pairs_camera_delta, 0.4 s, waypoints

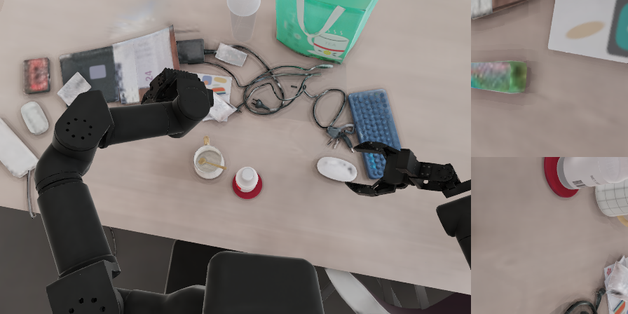R 310 19 1060, -76 -10 65, 29 -93 20, 96. L -259 -126 1119, -52 21 83, 8 98 -20, 47. Camera 1155, 0 -21 -98

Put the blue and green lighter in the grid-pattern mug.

R: position x=+16 y=-10 z=+1 rotation rx=+0.3 ry=-0.2 rz=-0.8 | L: position x=-4 y=-1 z=+4 rotation rx=+0.0 ry=-2.7 rz=-0.5 grip=+1
